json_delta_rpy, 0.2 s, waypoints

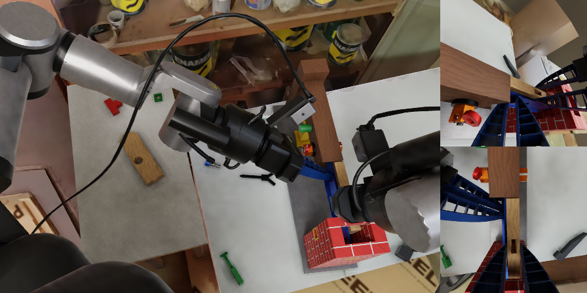R 430 -71 156, 18 22 -96, 77 -64 0, 18. L 447 -6 139, 42 -83 -38, -47 -55 69, 11. Camera 152 -21 775, 29 28 -91, 69 -72 0

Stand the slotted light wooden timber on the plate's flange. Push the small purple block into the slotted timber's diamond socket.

{"right": {"position": {"x": -0.3, "y": 0.4, "z": 0.1}, "grip": 0.00}, "left": {"grip": 0.24}}
